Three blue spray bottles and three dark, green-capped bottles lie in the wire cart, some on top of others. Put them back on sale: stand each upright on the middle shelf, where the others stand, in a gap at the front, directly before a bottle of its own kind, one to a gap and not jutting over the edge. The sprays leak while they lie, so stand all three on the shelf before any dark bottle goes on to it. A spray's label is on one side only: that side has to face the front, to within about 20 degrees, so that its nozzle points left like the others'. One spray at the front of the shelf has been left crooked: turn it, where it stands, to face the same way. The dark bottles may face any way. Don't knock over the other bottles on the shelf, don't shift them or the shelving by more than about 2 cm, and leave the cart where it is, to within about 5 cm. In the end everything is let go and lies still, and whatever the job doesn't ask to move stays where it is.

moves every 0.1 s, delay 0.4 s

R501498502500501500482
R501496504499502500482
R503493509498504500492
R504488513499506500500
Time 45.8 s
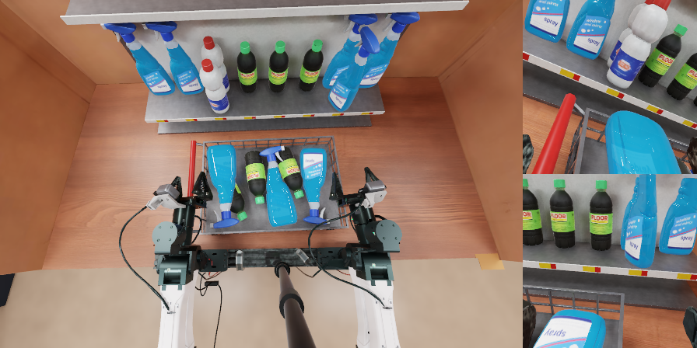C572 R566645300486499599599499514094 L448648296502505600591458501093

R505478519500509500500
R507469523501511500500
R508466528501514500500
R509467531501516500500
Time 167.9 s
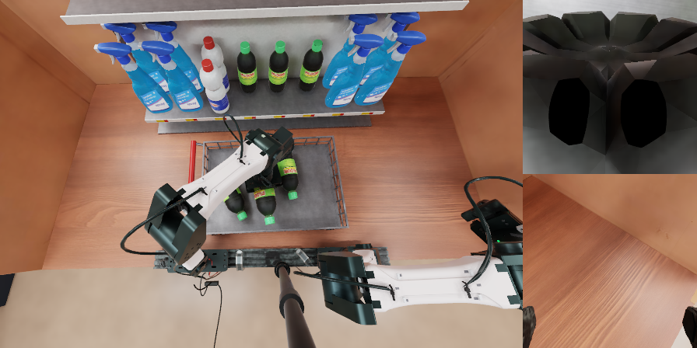C572 R638621264563557552564501423093 L502668291503599486598500521063

hold
R496499506501500500500 L501494501499499499490
R492498511502501500500 L502487502499498498490
R484498520505501500500 L507481507499494494490
R478498525507502500500 L511479513499491490490
R473502526509502501500 L513481514497488487490
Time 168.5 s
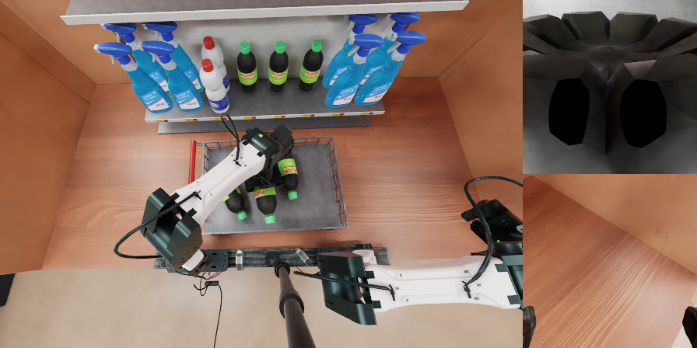C572 R638621264563557553564501423093 L502667290503599486598500521063

R472506525511503502500 L513483515495486486490
R477508518510504503500 L513488512494487488490
R477509517510504503500 L516489513494487487490
R475509518512503502500 L518491514493486486490
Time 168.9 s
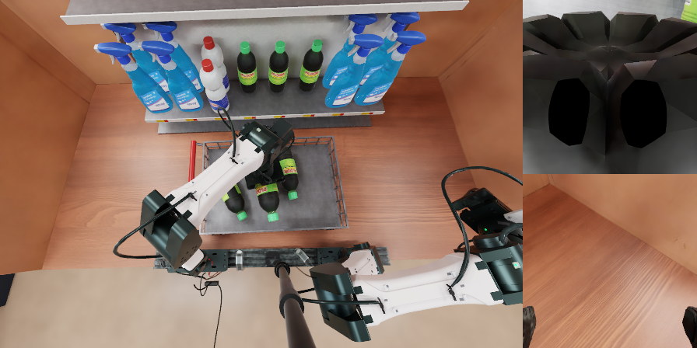C572 R631619273561552559568503427093 L504660294511599487596493527063

R480511513509504503500 L516495512492488488490
R481510511511504503500 L518496516491487486490
R479509514512503502500 L522496520491485484490
R484508509509503502500 L519499517492488487490
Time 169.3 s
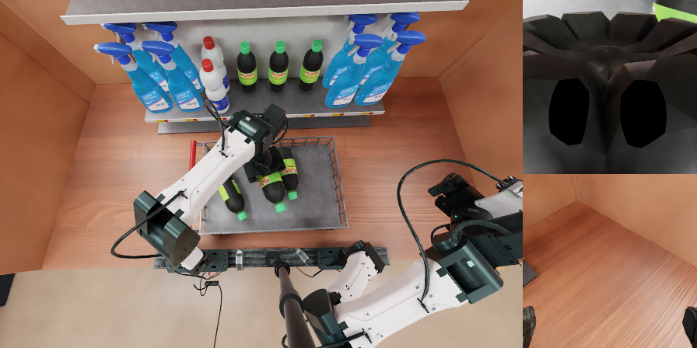C572 R619620283558543569573510432093 L507655298524596488590482539063

R485507508510504502500 L521496518491487486490
R483505512513503501500 L523493521491486483490
R476504515515501502500 L526490527490484480490
R477503514515502503500 L526489528489483479490
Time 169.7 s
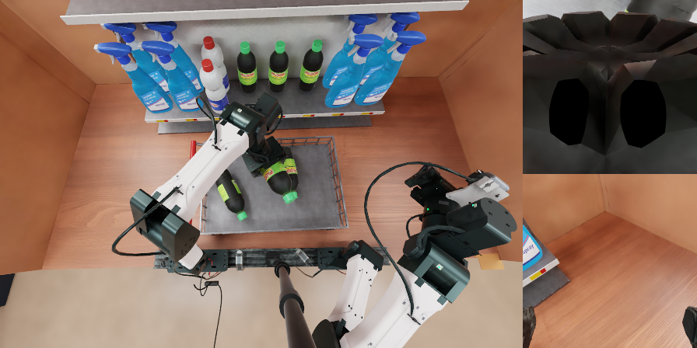C572 R609622290553535577577520439093 L511651303538592489581473552063

R477500512515504504500 L527487527488483479490
R477498511515504505500 L527486527487484478490
R477495510514506505500 L526484526487484478490
R478494509513507506500 L525484527487485478490
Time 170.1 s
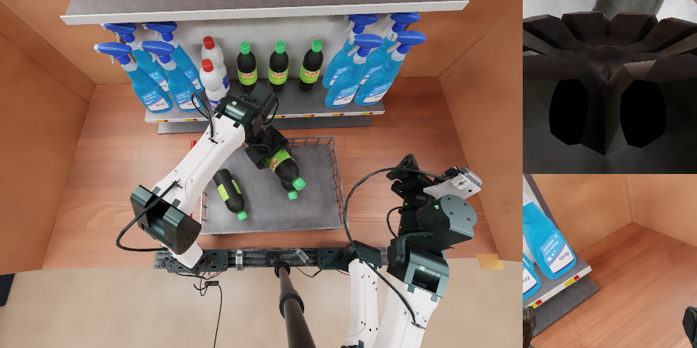C572 R599622297546523586581528449093 L515647311551586494568464564063

R489499505508508505500 L519488518488490482490
R488502503506508505500 L514494510489495487490
R481498504507506505500 L511498504492498491490
R479499505506505504500 L510499504494500492490
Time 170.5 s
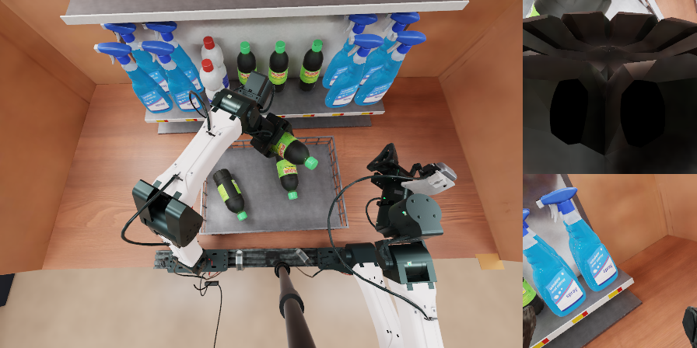C572 R585617303539507592582541461093 L521642321567574501547457577063

R478503503504506504500 L509500504496501493490
R474503502505505505500 L509500504496501493490
R471502502505504505500 L507500503497501494490
R470506499503504505500 L505499501498501496490
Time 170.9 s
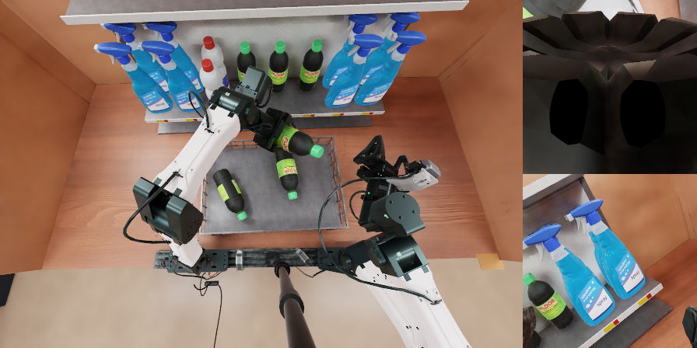C572 R576614306538501592580549466093 L523641321570571500541459581063

R468510497502504504500 L503497500499501497490
R467510496502503505500 L502497500
R468514495501502504500
R468517493501501504500
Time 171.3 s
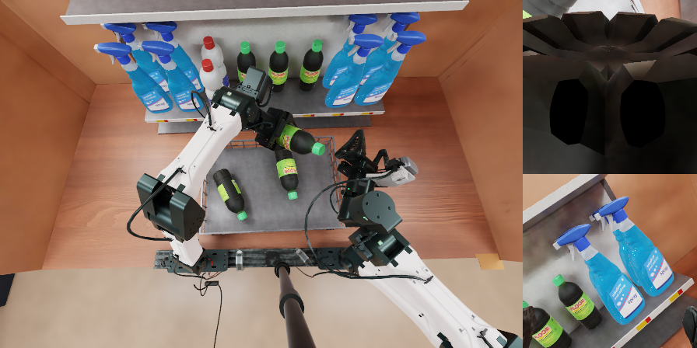C572 R564612308536497593578556472093 L524641322573568498540460582063

R468518492501499503500
R469524490500497501500
R470526490499496500500
R472527491498495499500
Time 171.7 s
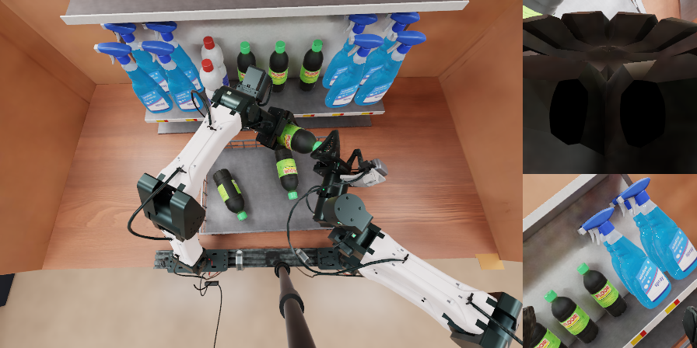C572 R550614308532495594574564478093 L525640322574567497540459582063

R482520493498497498500
R488518493500496500500
R490517493501495501500
R488520494500494499500
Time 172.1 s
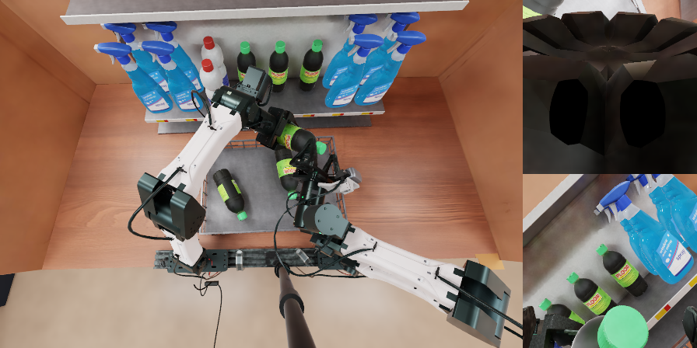C572 R537621305526494597571568485093 L525640322574567497540459582063

R488517495500494498500
R489514495501494499500
R490512495501494499500
R492510497500495497500
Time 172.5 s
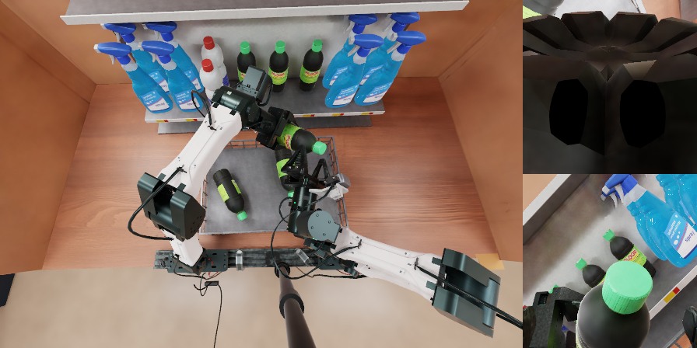C572 R534624304522493597569571489093 L525640322574567497540459582063

R493510499501493498500
R494510501503491501500
R494512502504489502500
R494510502504490502500
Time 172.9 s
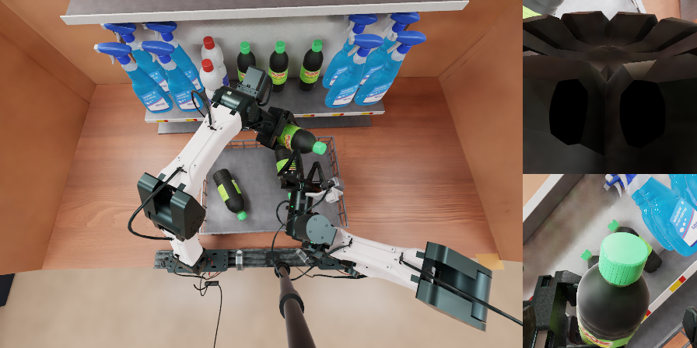C572 R531627303517492598568573494093 L525641322574567497540459582063

R496507502503492501500
R496505501501495500500
R498504500500497500500
R499504500
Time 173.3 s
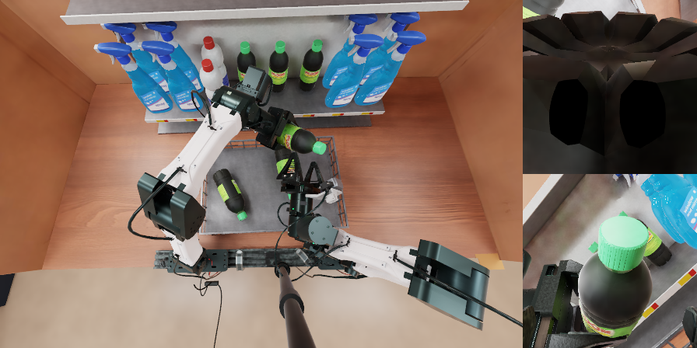C572 R530629303510488599567575502093 L525641322574567498540459582063

R500504500
R501504500
R501503500
R501502500
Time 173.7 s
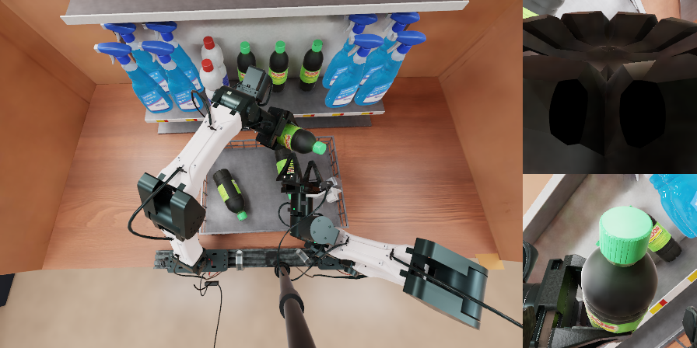C572 R529630304506487599566575506093 L525641322574567498540459582063

hold
hold
hold
hold
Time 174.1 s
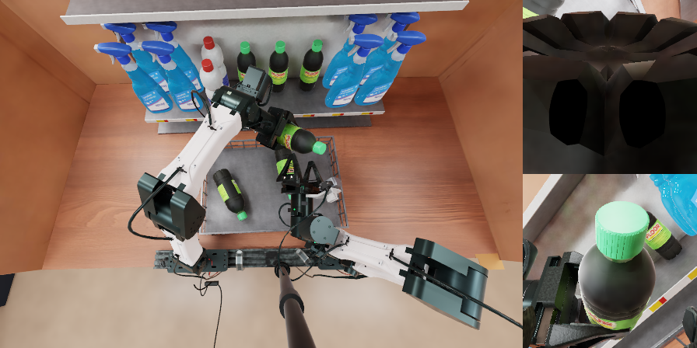C572 R529630304505488599566575506093 L525641322574567498540459582063

R503501507500499500500
R505503514500498500500
R503500511501497502500
R499496504502496503500
R497495500502497503500
R498496499501498502500
R499496499
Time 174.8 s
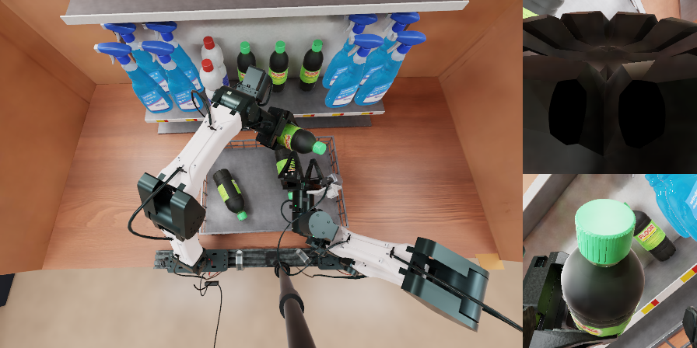C572 R531632307506489599568573504093 L525641322574567498540459582063

R500496499
R500496507
R500496515
R499495520
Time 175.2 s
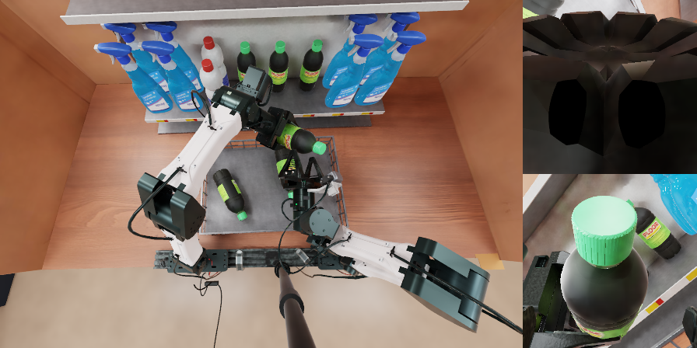C572 R530632307503488599567574506093 L525641322574567498540459582063

R495492520
R493491517502498502500
R492491515502498502500
R493492513
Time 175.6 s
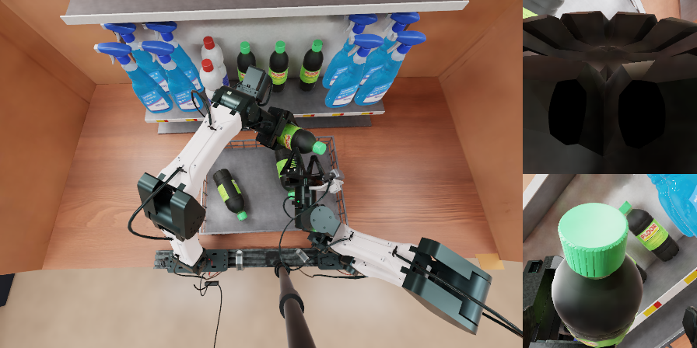C572 R532633311505489599567574505093 L525641322574567498540459582063

R493491513
R494492512
R494493512
R495493512
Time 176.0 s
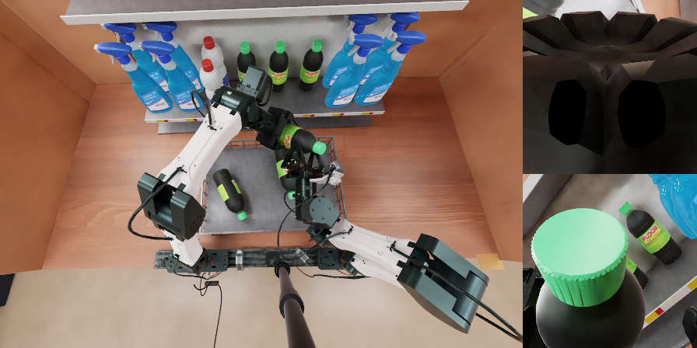C572 R532632315504488599567574506093 L525641322574567498540459582063

R495493512
R495493509
R494494506
R495494505
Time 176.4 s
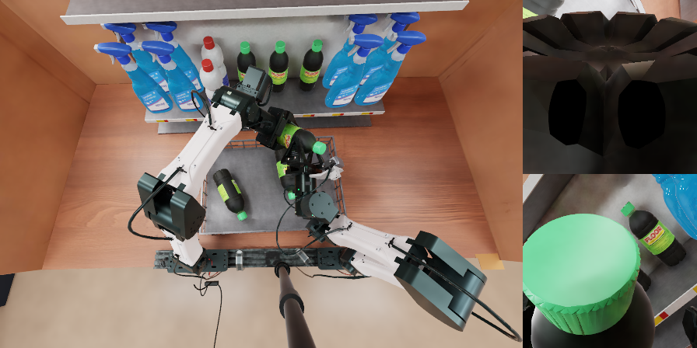C572 R532631318503488599567574507093 L525641322574567498540459582063

R495494505
R495494505
R496494505
R497496503500500501460
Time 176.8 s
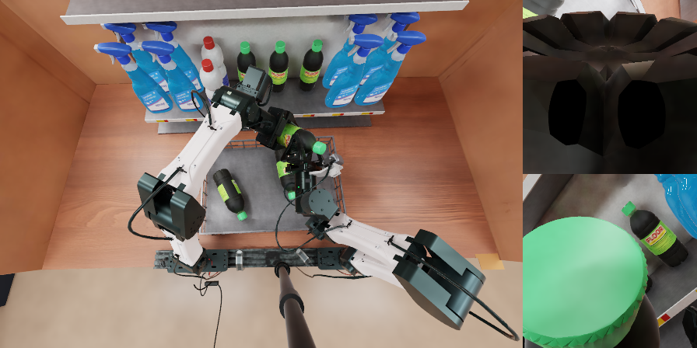C572 R532631319503488599567574507093 L525641322574567498540459582063

R499497502500500500460
R500498501500500500460
R501499500500501500460
R501499500500501500460
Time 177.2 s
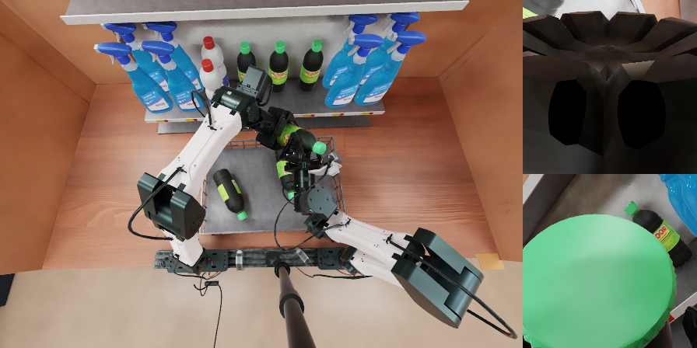C572 R531630320503488599566575507072 L525641322574567498540459582063

R501499500500501500460
L501499499500500500530
L501500499500500500530
R501498500 L500500500500500500524
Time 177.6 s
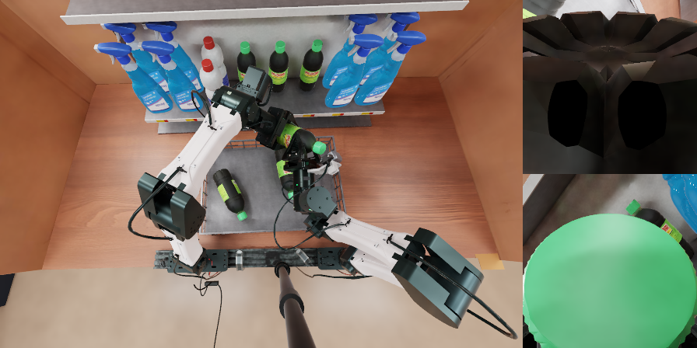C572 R530630320502488599566575508064 L524641323574567498540459582063

R501490498503500504490 L496508499499499503500
R501488498504500504490 L496509499499499504500
R501489498504500504490 L496509499499499504500
R500492499502499502490 L496509499499499504500
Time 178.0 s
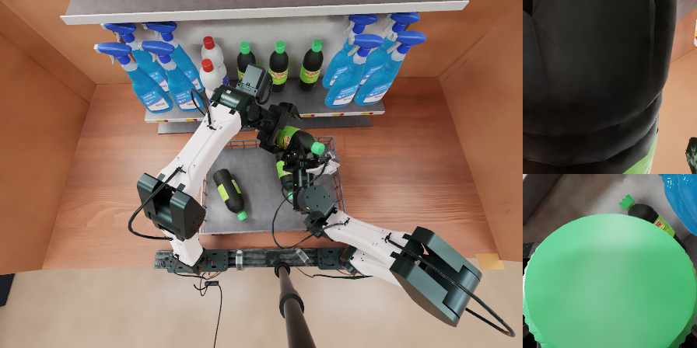C572 R530633320503491600569573504064 L526638323576564498539457581092

R499496499 L496508499499499504500
R499496499 L497507499499499503500
R500494499 L497506499
R499495499 L498505499
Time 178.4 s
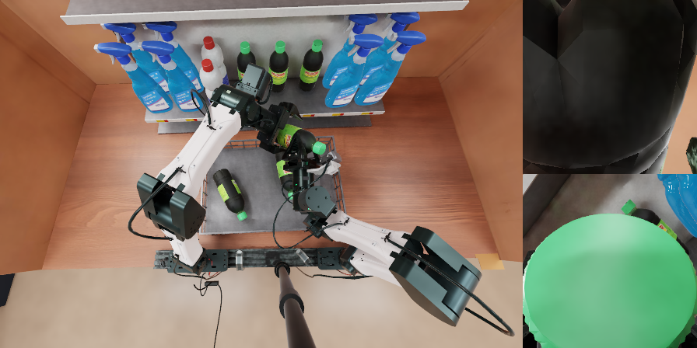C572 R531631320504489599567574506064 L525639323576565498539457581092

R499498500 L499503498
R498500501
R498500501
hold
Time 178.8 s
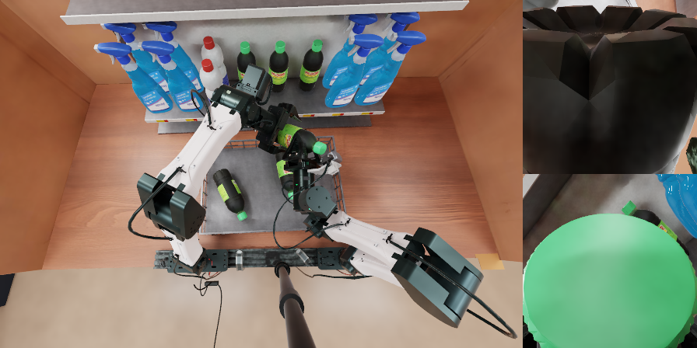C572 R531630320504488599566575506064 L525640323574567498540458582092

L500498500
hold
L500498500
L501498500
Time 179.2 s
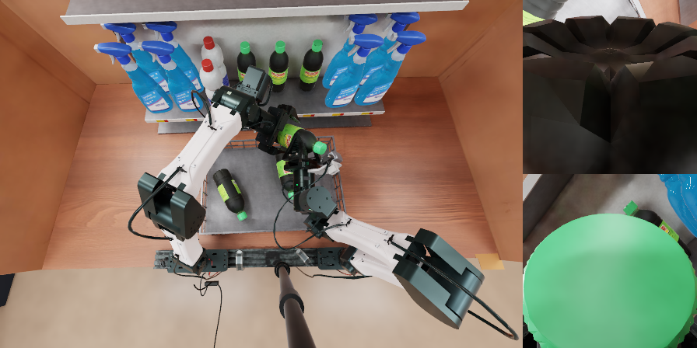C572 R531630320503489599567574507064 L524641323574567498540459582092

L501498500
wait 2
L498496500500499499500
L496495500500497499500
L492491500500494499500
L488488501500490500500
L480483502500487501500
L475481503500485501500
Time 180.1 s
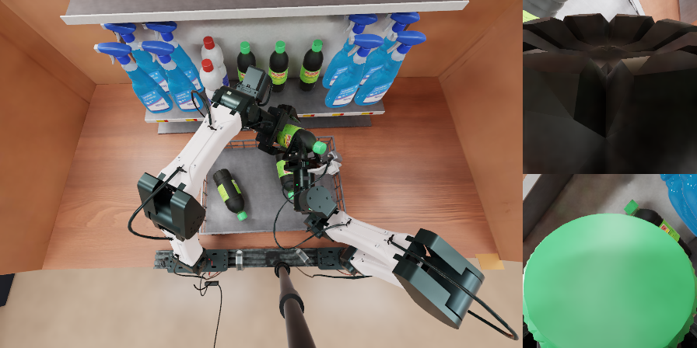C572 R531630320503489599567574507064 L524640322574567499539458582092

R501500505499501498490 L467483501505491505500
R502500510498501496490 L461487499510497509500
R501501509498500496490 L469495498510501509500
R501501515495499493490 L470499498514505511500
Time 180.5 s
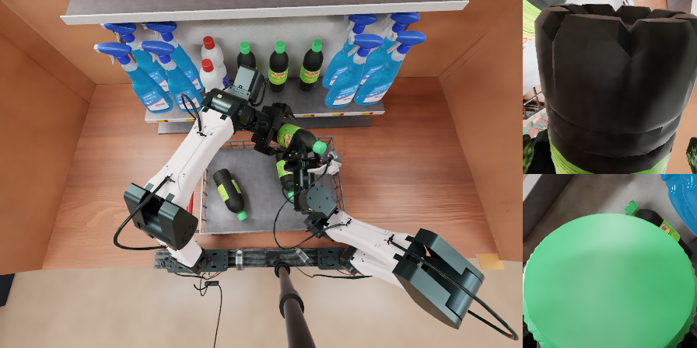C572 R531630320503488599566574507064 L519635322574567507531457585092

R501501523492499489490 L467503495515507514500
R505498532490499487490 L462504493517509516500
R507491536491499486490 L460501494520510517500
R503489525495498491490 L472502497515508513500
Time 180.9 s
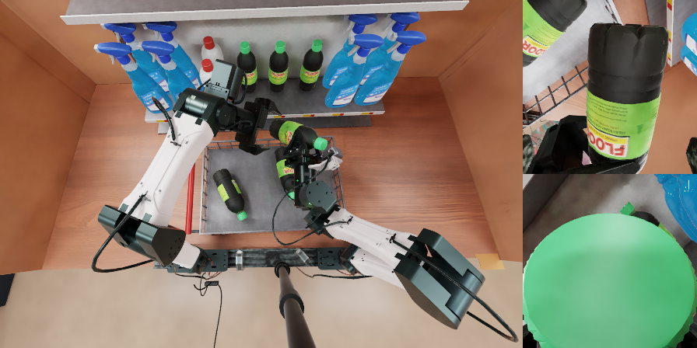C572 R531631324504493600571571502064 L509629321569570516532450581092

R502491526494497490490 L472504497514508514500
R503498532489496486490 L469507495514508515500
R503501527491498488490 L473507496511507513500
R505498529492498487490 L471503496513507514500
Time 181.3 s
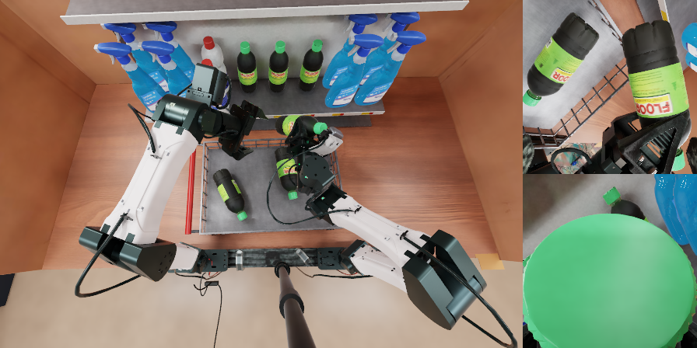C572 R535631335504506600581558493064 L497628318561576524546442567092

R506498533489497485490 L468504495514508516500
R505498528492498488490 L472505496510507513500
R508497530492498487490 L470503496512508515500
R509498533489497484490 L466505495513509516500
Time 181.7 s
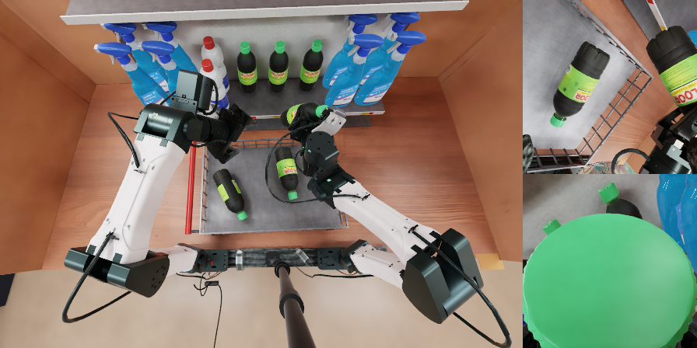C572 R537631345503519598588545488064 L488628315553579531557439556092

R507499527492498487490 L473506496510507514500
R509499529492498486490 L471502497512508515500
R510501532488498483490 L467503497513509516500
R513504540486498481490 L462502496515509518500
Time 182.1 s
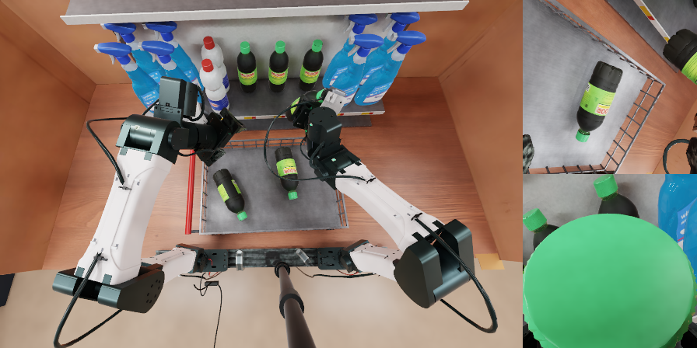C572 R539631354503531595593533486064 L480628313547580537566440545092

R516505543487498481490 L462500496517510519500
R512505532492498484490 L473500498513508515500
R508507531495498488490 L472501497512509516500
R506510533495498489490 L469502497513509518500
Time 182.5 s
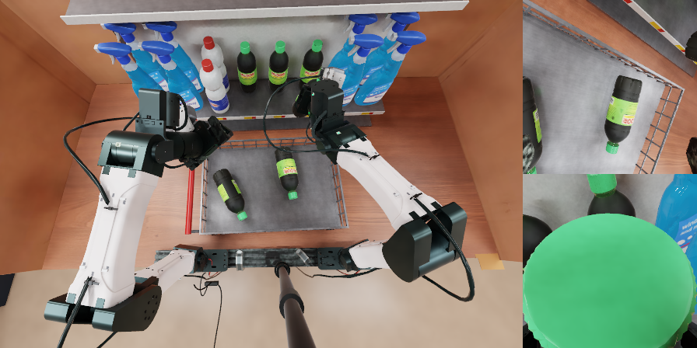C572 R542632364506544590597517485064 L470627310539580545576444533092

R504514526496499492490 L464501495514509520500
R505517513498500494490 L464498494515510521500
R504514503498501495490 L466498494515511522500
R503508501499501496490 L468500494514511522500
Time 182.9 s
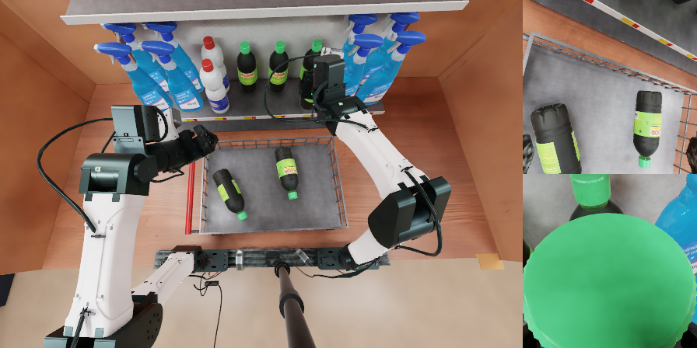C572 R545633376509550586599505487064 L460626308531577556586452519092

R503509500499501496490 L480502497509510516500
R503509500499501496490 L484502498508510514500
R503509500499501496490 L485502499508509513500
R503510500498502496490 L484502498507508513500
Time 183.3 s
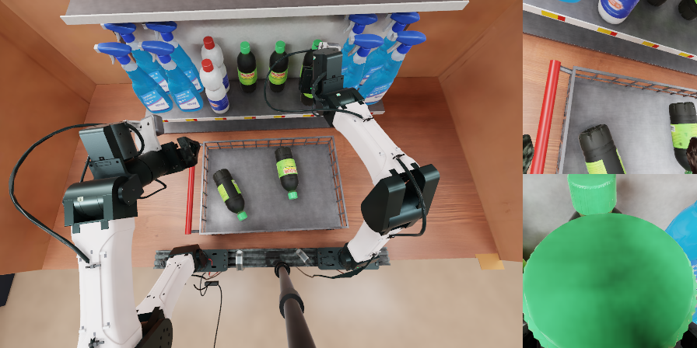C572 R545635379509551586599503488064 L446624304518570569595470505092

R504510499498502496490 L491501499505507509500
R504510499498502497490 L493501501504507507500
R502508499498501497490 L493502502504506506500
R502507499 L493502502504505506500
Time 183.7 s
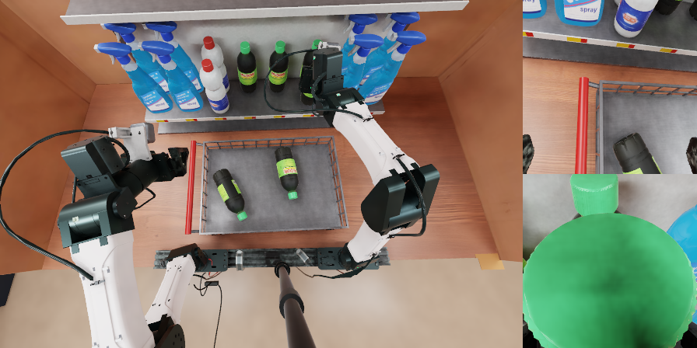C572 R545635379509550586599502488064 L440623303513566574599483498092

R501506499 L494502501504505506500
R500505498 L493502501503505505500
R500504498 L493502501503505505500
R500502499 L494502502503505504500
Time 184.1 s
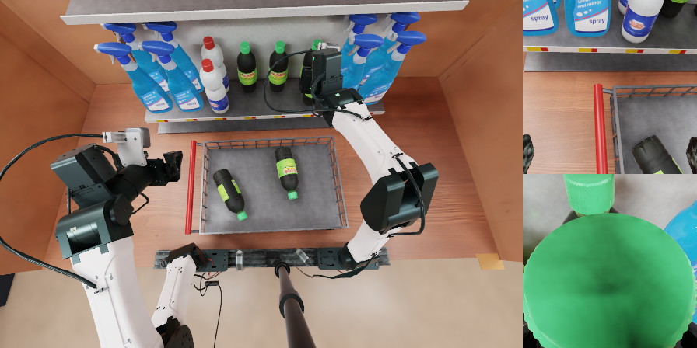C572 R546636379512551585599499487064 L437623302511562577599491494092

L498502503502504503500
L500502504501503501500
L501503504
L501504504
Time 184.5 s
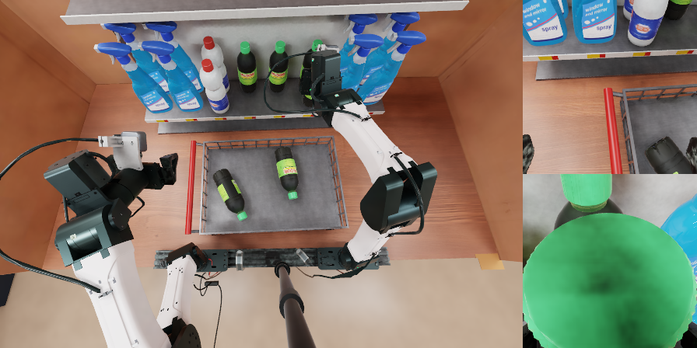C572 R546637379512552585599498487064 L435622301509560580600496492092

L500504504
L500503504
L500504504
L500504503
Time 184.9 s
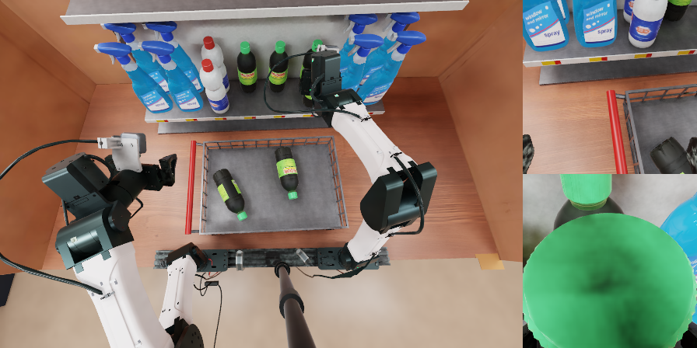C572 R546637379512552585599498487064 L435622301509559580600498490092

L500503502
hold
hold
hold
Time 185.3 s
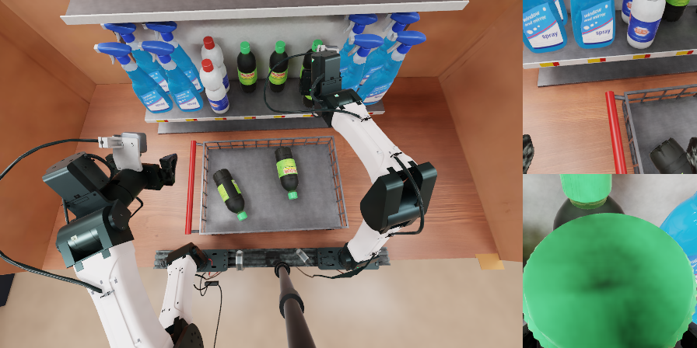C572 R546638379512552585599498487064 L435623302510559580599497489092

hold
R499502500
R498505500
R498507500500499501490
R499511500
R499515499
R498517499
R498514499
